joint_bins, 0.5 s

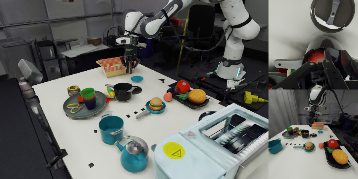R joints -25 35 -1 -92 11 135 -61, 655 -302 155, 15 5 -99, -46 89 -2, 22. Camera 1254 546 622, -52 -69 -50, -80 60 -1

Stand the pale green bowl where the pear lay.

154 142 113 122 85 214 120 65
